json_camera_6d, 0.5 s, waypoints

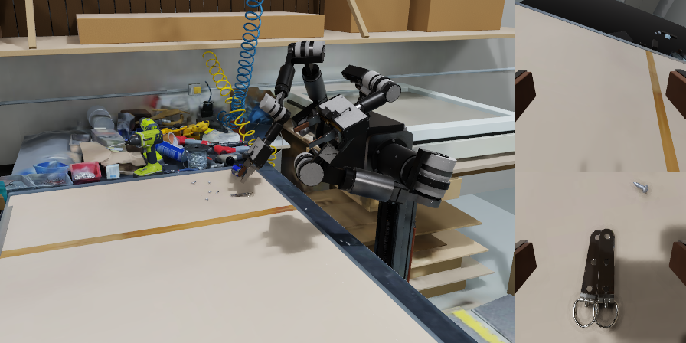R -61 21 1921, -57 81 14, -19 -30 94, 74. L 133 -98 1344, -87 45 -19, -44 -57 69, 74. Camera 757, 0 -94 -34
{"right": {"position": [-0.061, 0.021, 1.921], "rotation": [-0.797, -0.511, -0.321, -0.185, -0.299, 0.936], "gripper": 0.074}, "left": {"position": [0.133, -0.098, 1.344], "rotation": [-0.203, -0.690, -0.695, -0.441, -0.569, 0.694], "gripper": 0.074}}

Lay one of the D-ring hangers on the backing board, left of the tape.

{"right": {"position": [-0.056, 0.036, 1.931], "rotation": [-0.793, -0.532, -0.298, -0.160, -0.290, 0.944], "gripper": 0.068}, "left": {"position": [0.133, -0.098, 1.344], "rotation": [-0.203, -0.690, -0.695, -0.441, -0.569, 0.694], "gripper": 0.074}}
